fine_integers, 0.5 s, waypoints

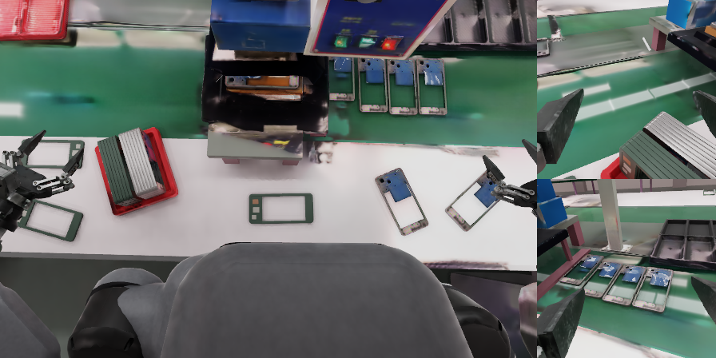R 303 -450 209, 89 37 -27, 39 -92 1, 88. L 298 445 213, 89 -38 -26, -39 -92 0, 88. Camera 110 24 880, 18 0 -98, 2 -100 0
30295,-44978,20910,-22872,-4728,-17346,8820,29755,44535,21261,22680,-4643,17366,8820

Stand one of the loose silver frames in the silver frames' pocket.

29245,-45504,19522,-23051,-7710,-16350,8820,27675,42999,21264,24038,-6324,15037,8820
